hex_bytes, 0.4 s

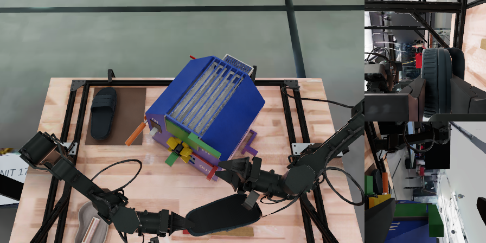R 97 712 198, -96 0 28, 1 -100 2, 79. L 16 821 65, 99 8 -7, -9 100 -1, 18. Camera 1020, -1 90 43, 100 1 0

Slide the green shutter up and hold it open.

7F68047F07F17E5801000800800800800800800F3C
